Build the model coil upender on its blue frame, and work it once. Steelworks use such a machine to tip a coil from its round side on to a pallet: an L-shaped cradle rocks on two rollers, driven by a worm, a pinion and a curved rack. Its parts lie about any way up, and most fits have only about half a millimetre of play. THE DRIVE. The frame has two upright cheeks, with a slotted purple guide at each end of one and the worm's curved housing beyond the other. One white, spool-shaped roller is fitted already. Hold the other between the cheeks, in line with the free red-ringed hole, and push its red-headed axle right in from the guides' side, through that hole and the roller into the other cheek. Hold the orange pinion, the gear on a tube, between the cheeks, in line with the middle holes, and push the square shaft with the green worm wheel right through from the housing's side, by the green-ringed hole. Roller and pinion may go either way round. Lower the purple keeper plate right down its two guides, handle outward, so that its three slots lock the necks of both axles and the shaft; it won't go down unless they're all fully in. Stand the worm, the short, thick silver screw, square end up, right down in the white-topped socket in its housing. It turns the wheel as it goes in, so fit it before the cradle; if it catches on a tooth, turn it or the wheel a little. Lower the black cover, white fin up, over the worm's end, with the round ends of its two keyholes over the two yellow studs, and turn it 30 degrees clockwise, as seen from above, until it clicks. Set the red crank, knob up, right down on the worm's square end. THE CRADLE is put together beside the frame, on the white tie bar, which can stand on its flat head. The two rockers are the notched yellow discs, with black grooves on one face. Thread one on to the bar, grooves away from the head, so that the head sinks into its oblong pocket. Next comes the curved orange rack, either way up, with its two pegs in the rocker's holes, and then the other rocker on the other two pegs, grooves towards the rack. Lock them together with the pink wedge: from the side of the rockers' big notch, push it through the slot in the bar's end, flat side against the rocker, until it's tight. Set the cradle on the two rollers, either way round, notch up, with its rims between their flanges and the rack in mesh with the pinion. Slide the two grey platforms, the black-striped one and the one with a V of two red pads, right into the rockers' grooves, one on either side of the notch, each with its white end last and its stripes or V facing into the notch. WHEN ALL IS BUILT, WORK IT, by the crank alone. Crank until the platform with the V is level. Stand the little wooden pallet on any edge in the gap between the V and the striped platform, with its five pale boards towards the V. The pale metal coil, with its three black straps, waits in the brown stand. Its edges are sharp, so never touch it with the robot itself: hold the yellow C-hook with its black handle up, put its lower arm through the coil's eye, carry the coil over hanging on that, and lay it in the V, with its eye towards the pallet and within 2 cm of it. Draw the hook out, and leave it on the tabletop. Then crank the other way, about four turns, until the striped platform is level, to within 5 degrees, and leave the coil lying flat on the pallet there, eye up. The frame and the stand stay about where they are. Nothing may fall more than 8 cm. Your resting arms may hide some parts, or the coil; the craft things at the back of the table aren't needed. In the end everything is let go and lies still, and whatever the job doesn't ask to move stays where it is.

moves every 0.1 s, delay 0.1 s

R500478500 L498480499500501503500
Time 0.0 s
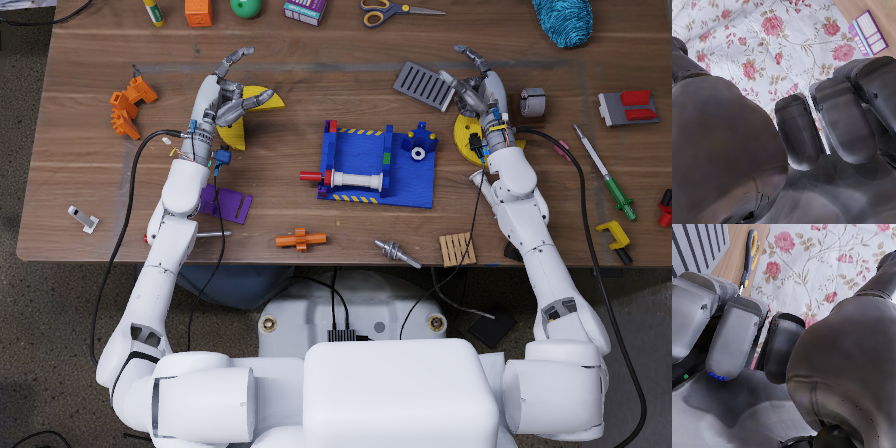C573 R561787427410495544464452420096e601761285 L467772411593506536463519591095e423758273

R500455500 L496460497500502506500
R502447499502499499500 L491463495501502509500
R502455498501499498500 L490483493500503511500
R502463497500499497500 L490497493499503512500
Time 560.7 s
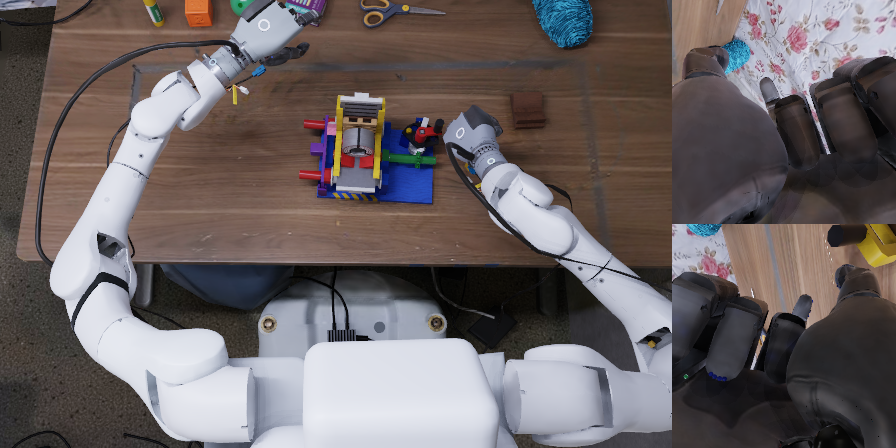C573 R572786385548579538542517411031e633737272 L490756426535574557538433564037e413732303

R501491505498505517500
R499492505498504517500
R500492505498505517500
R500493505498505517500
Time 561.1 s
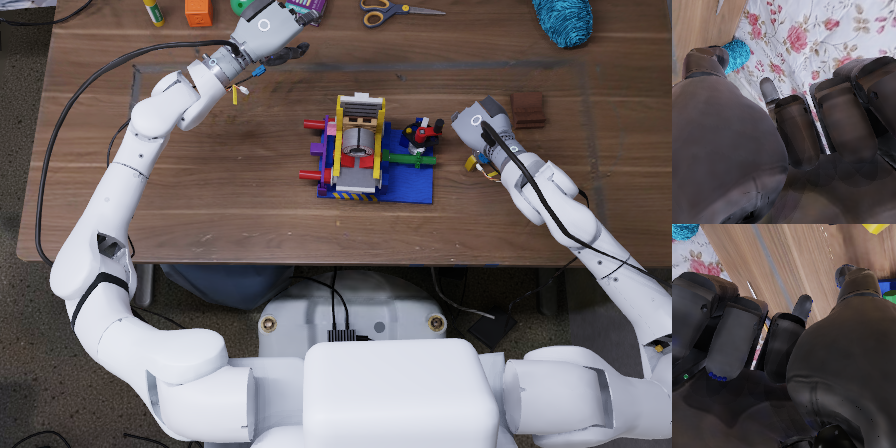C573 R570783387529590532532522408031e633737269 L490756426535574557538433564037e413732303

R499494505498505518500
R499495504498504518500
R499495504498504517500
R500495504498505517500
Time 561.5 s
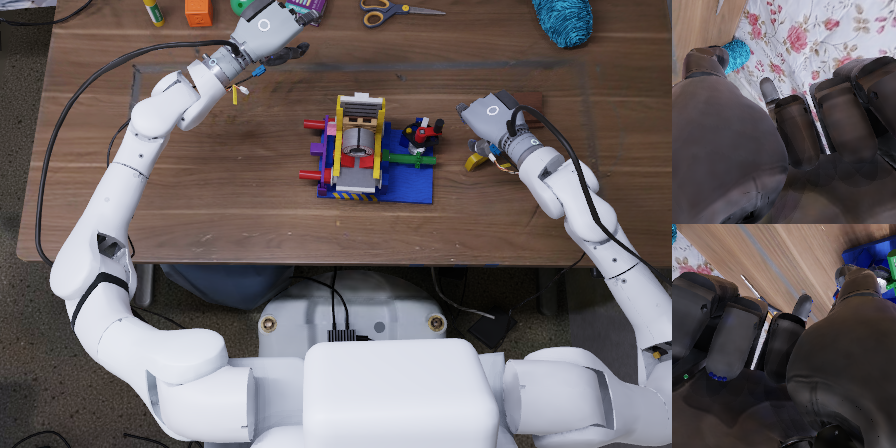C573 R569780388508596527522525406031e632739266 L490756426535574557538433564037e413732303

R499495504498504518500
R498496504498504518500
R499497504498505517500
R498497504498504517500
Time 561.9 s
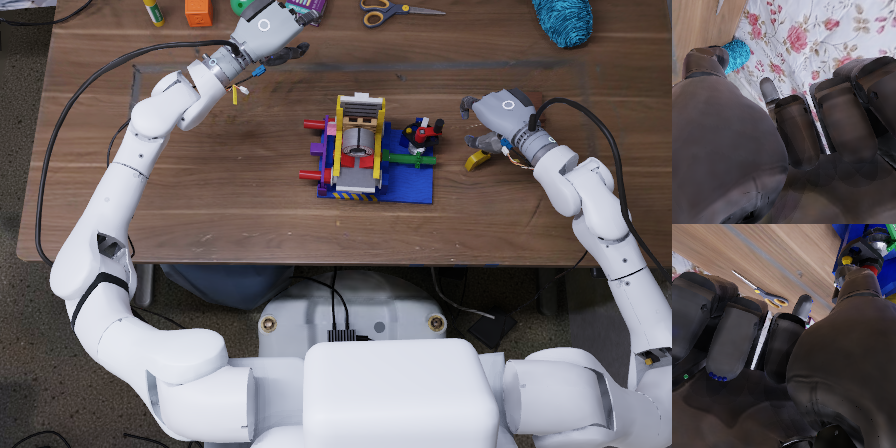C573 R567778389485596523510525404031e630743264 L490756426535574557538433564037e413732303

R498497504497504518500
R498496504497504518500
R498496504498504518500
R498497504498505518500
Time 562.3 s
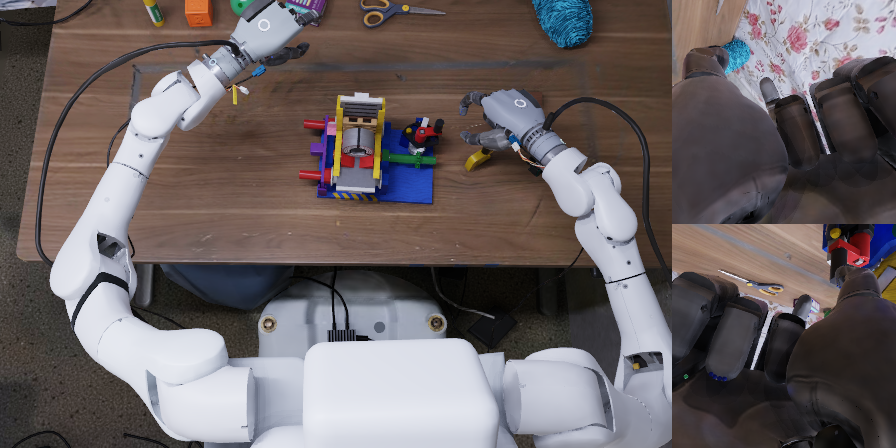C573 R566776390459589519498520402031e625748262 L490756426535574557538433564037e413732303

R498500504497505518500
R497500503498504518500
R497500504498504517500
R497500504497504518500
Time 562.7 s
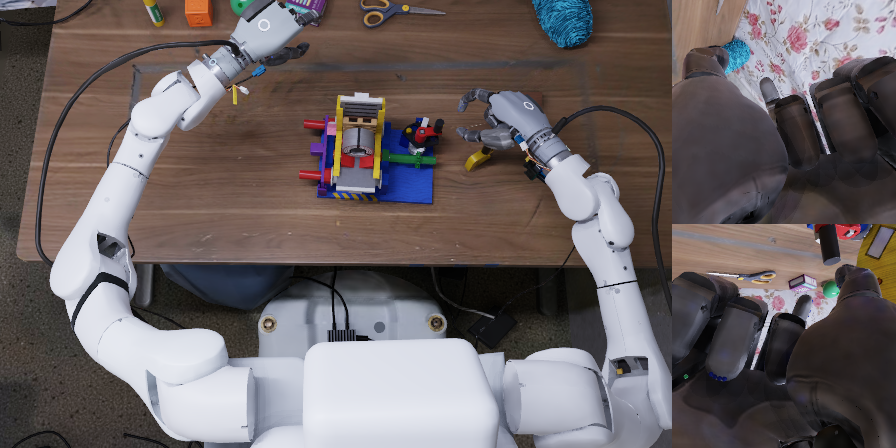C573 R564775391439577519487514402031e620753260 L490756426535574557538433564037e413732303

R496501503497504518500
R495503503498504518500
R494504503498504518500
R494506503497504518500
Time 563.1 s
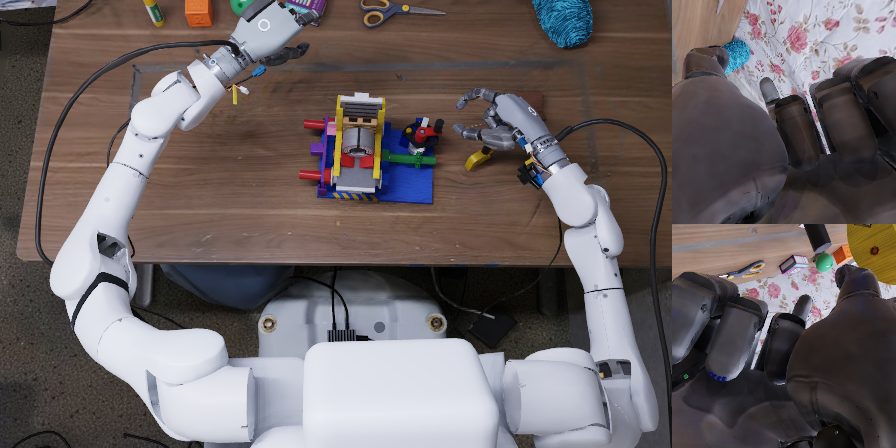C573 R563775393422559520479505402031e615758259 L490756426535574557538433564037e413732303

R496504502498502511500
R497503501499500503500
hold
hold
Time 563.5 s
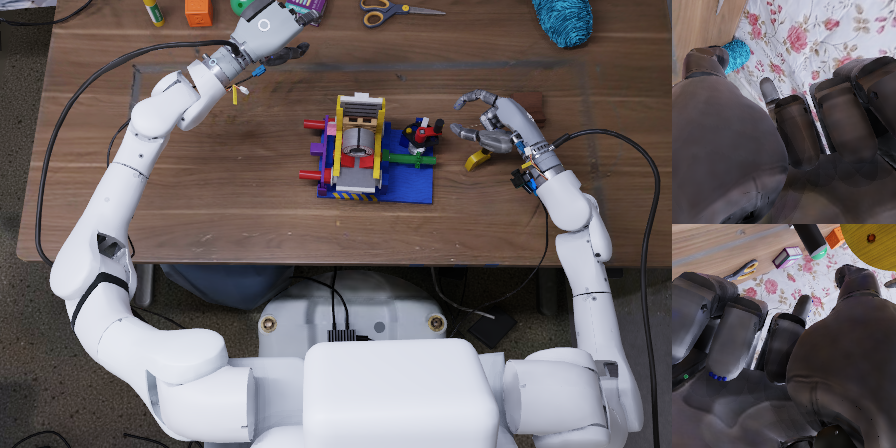C573 R562776393416550520476500403031e611760259 L490756426535574557538433564037e413732303

hold
hold
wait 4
R495508501
R491515501
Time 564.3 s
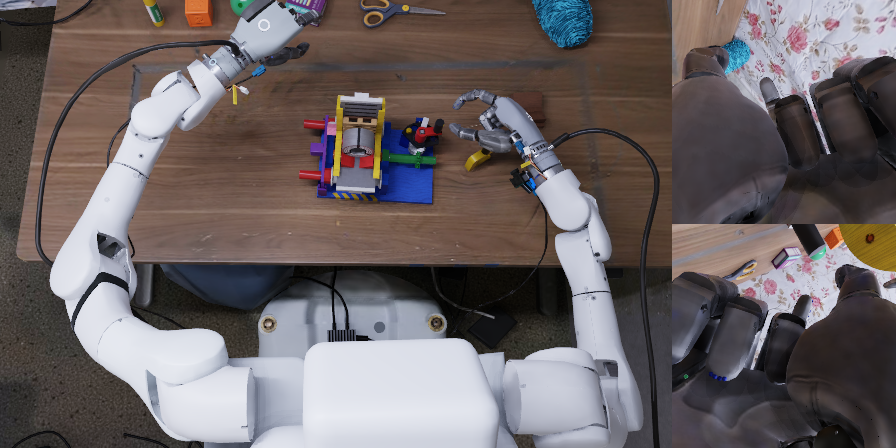C573 R562776393416550520477500403031e611760260 L490756426535574557538433564037e413732303

R490515501
R492512501
R493509502
R494508501
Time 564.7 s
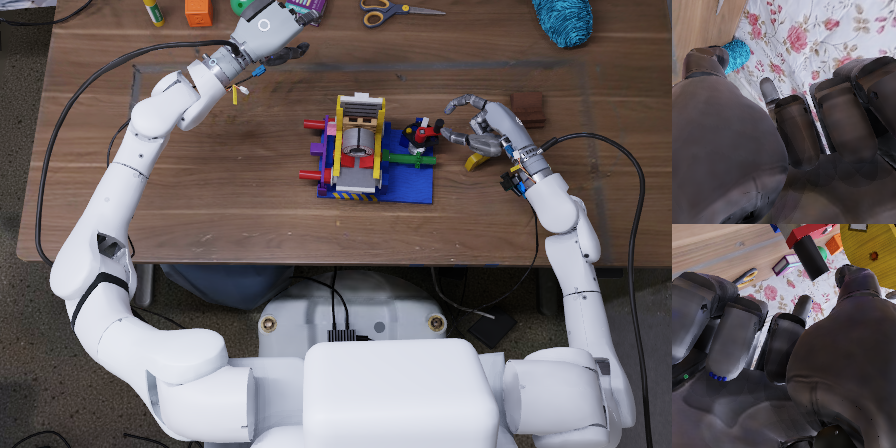C573 R558782394416550520477500403031e608762260 L490756426535574557538433564037e413732303

R495507501
R496506501
R496505501
R496505501
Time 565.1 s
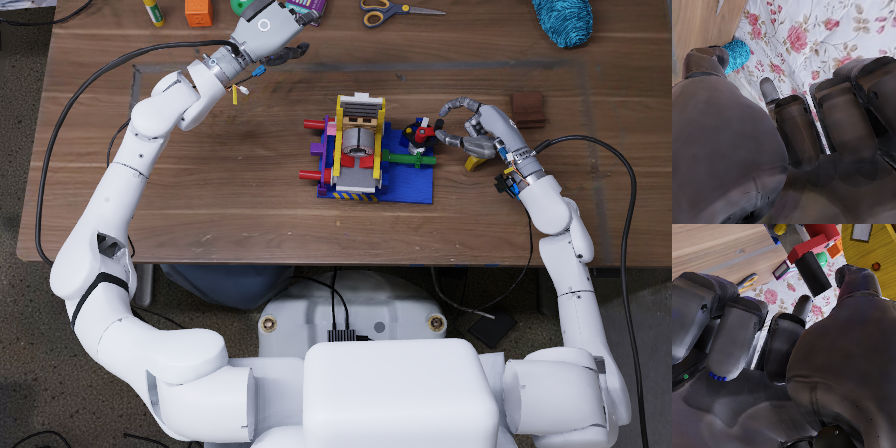C573 R556785394416550520477500403031e607762261 L490756426535574557538433564037e413732303

R496506502
R498504501
R499501501501500500490
R500499501501501500490
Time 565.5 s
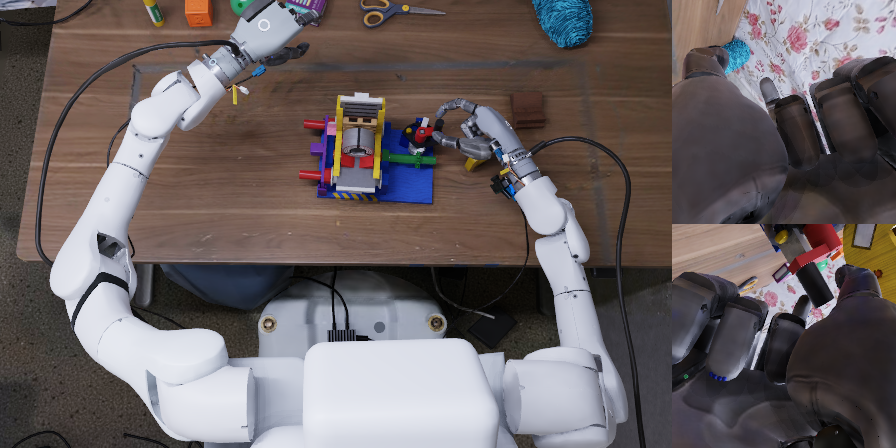C573 R555787394416550520477500403030e606763262 L490756426535574557538433564037e413732303

hold
hold
hold
hold
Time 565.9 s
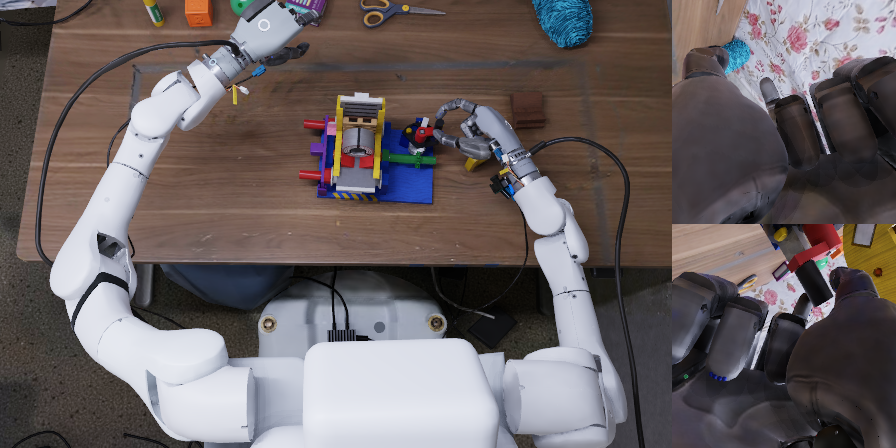C573 R555786394416550521476500403024e606763262 L490756426535574557538433564037e413732303

R501500500500500500477
R500500500500500500477
R500500500500500500487
R501500500500500500487
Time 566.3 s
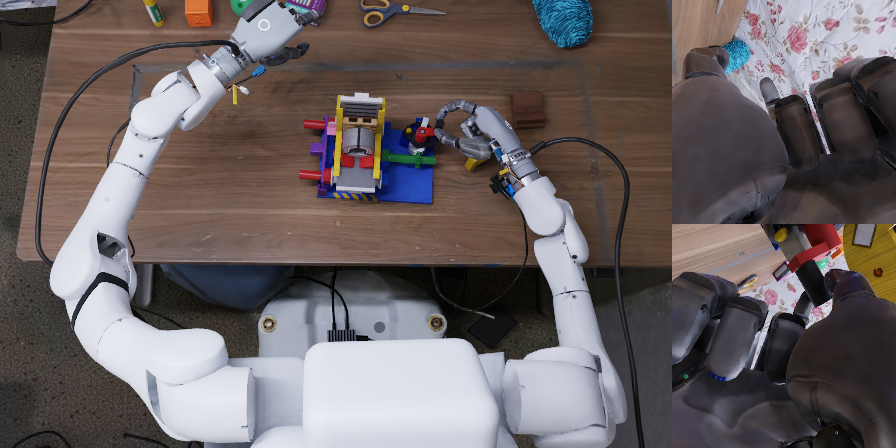C573 R555786394416550521476500403016e606763261 L490756426535574557538433564037e413732303

R501500500500500500487
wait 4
R500500496
R500500492
R497500486
R494500483
R490501484
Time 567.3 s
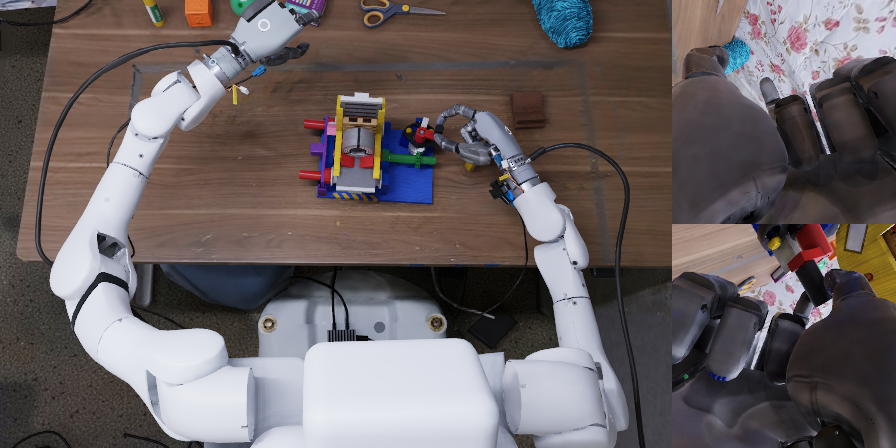C573 R554786390416550521476500403016e606763258 L490756426535574557538433564037e413732303

R486501486
R482501491
R479501494
R478501500
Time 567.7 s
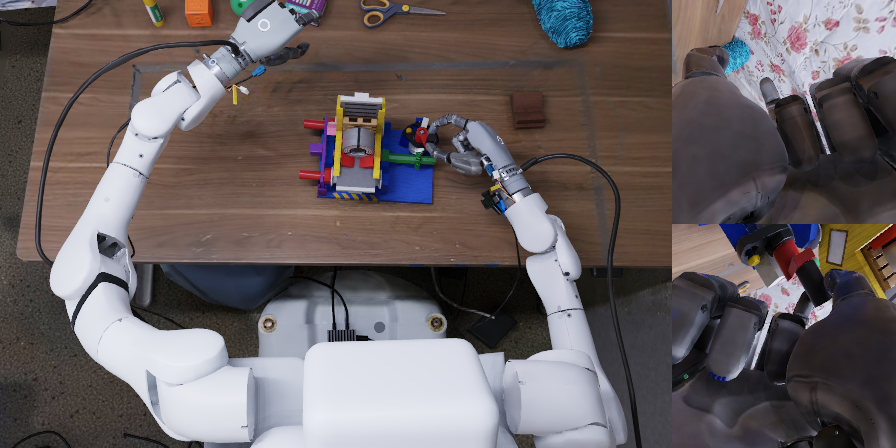C573 R549786386416550521476501403016e605763254 L490756426535574557538433564037e413732303

R478501504
R481501510
R485501514
R490501517
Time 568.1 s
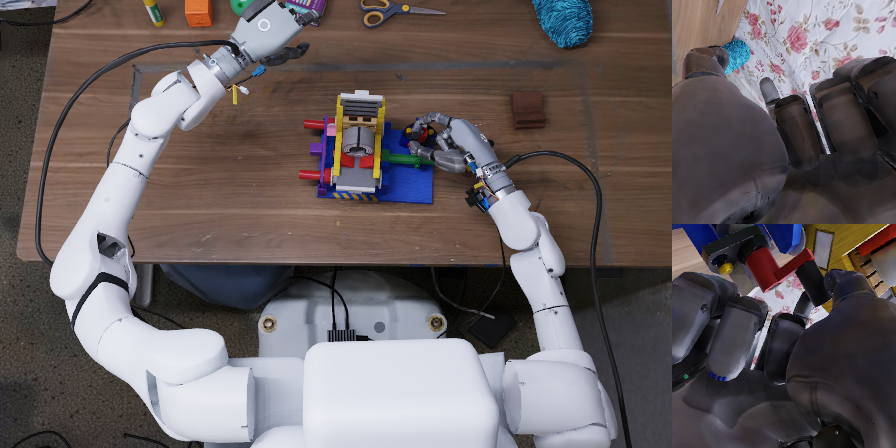C573 R542786388416550521477501403016e602765256 L490756426535574557538433564037e413732303

R495501520
R501501521
R505501521
R512501518
